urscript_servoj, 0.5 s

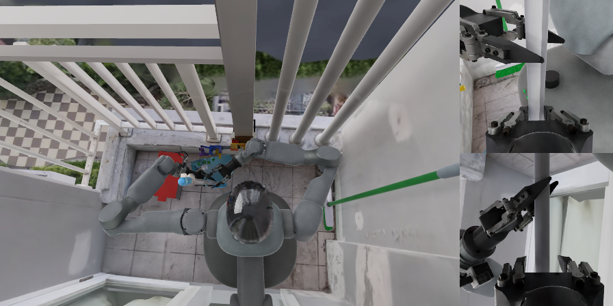R joints 10 64 -65 99 -122 -12 50, 190 208 507, -62 77 -14, -76 -63 -12, 51. L joints 149 -4 -87 -114 -35 -26 63, 210 191 396, -20 -81 -55, -93 33 -14, 23. Camera -11 6 1834, 26 7 -96, 4 -100 -7
servoj([0.1713, 1.1237, -1.1387, 1.7320, -2.1309, -0.2137, 0.8757]) # right
rq_move(120) # right
servoj([2.5955, -0.0749, -1.5264, -1.9873, -0.6094, -0.4620, 1.1019]) # left
rq_move(195) # left

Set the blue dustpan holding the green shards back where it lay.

servoj([0.2108, 1.0087, -1.1132, 1.6789, -2.0669, -0.2569, 1.0422]) # right
rq_move(118) # right
servoj([2.6052, -0.2475, -1.5338, -2.0555, -0.5952, -0.4167, 1.0923]) # left
rq_move(255) # left
